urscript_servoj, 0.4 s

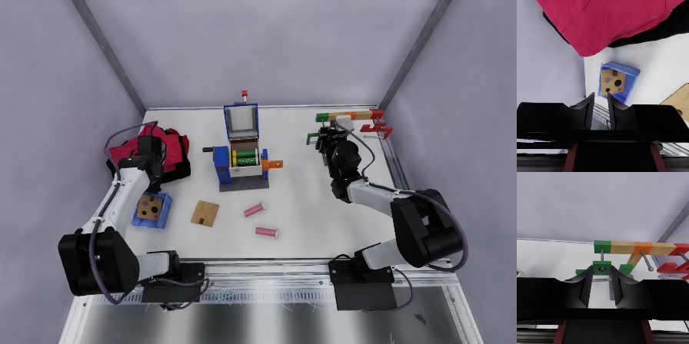R joints 18 85 36 49 17 -3, 431 -216 211, 100 3 0, 3 -100 5, 34. L joints 3 75 56 -48 -29 11, 253 406 144, 32 50 -81, 6 -86 -51, 26. Camera -114 14 860, 51 1 -86, -1 -100 -2
servoj([0.3144, 1.4855, 0.6224, 0.8469, 0.2938, -0.0516]) # right
rq_move(152) # right
servoj([0.0562, 1.3082, 0.9738, -0.8349, -0.5056, 0.1964]) # left
rq_move(177) # left

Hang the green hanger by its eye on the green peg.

servoj([0.3135, 1.5113, 0.6436, 0.8525, 0.3003, -0.0520]) # right
rq_move(255) # right
servoj([0.0370, 1.2940, 0.9889, -0.9702, -0.3561, -0.2325]) # left
rq_move(129) # left
